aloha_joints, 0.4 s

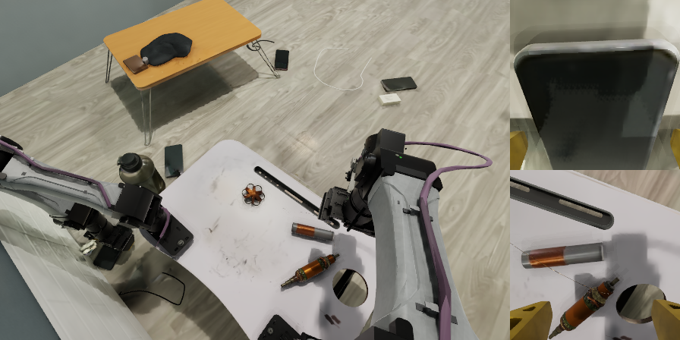R joints 21 87 69 -67 0 -1, 260 -132 378, 7 2 -100, 36 -93 0, 64. L joints 122 150 43 18 -7 99, -144 419 18, -11 -5 -99, 39 -92 1, 94. Camera 0 -101 914, 38 32 -87, 65 -76 0
[2.126, 2.616, 0.744, 0.311, -0.123, 1.732, 0.99, 0.360, 1.526, 1.208, -1.172, 0.004, -0.009, 0.68]

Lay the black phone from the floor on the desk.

[2.128, 2.615, 0.738, 0.323, -0.121, 1.737, 1.00, 0.360, 1.526, 1.204, -1.172, 0.004, -0.009, 0.69]
